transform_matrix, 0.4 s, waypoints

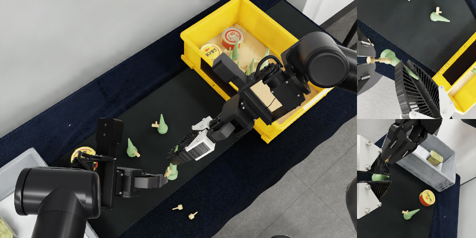R 455 11 210, 28 68 -67, 53 -70 -48, 13. L 435 74 208, -11 -61 -78, -74 -47 48, 12. Camera 172 233 1117, 35 -29 -89, -64 -77 0
right matrix: 0.800 0.529 0.284 0.455 0.220 -0.698 0.681 0.011 0.559 -0.482 -0.675 0.210; gripper: 0.013
left matrix: 0.662 -0.741 -0.113 0.435 -0.635 -0.474 -0.610 0.074 0.398 0.475 -0.785 0.208; gripper: 0.012

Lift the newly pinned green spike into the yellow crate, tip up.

right matrix: 0.800 0.528 0.283 0.456 0.220 -0.698 0.681 0.011 0.558 -0.483 -0.675 0.211; gripper: 0.000
left matrix: 0.662 -0.741 -0.112 0.437 -0.636 -0.475 -0.608 0.066 0.398 0.474 -0.786 0.203; gripper: 0.000
